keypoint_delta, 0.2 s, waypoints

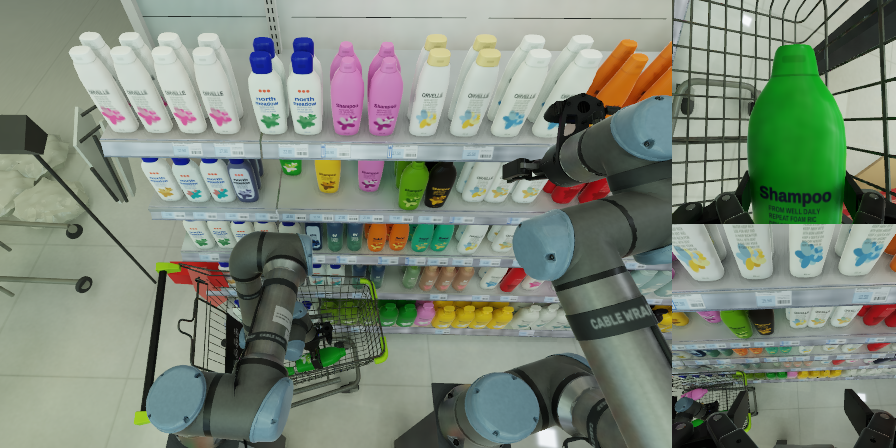R 376 579 490, 3 87 49, 100 0 -5, 88. L -81 1589 407, 25 92 -31, 15 -35 -92, 76. Camera 1001, -1 83 55, 100 1 0

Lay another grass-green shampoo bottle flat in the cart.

R500500500496500500504500500 L501550499492512533505486460
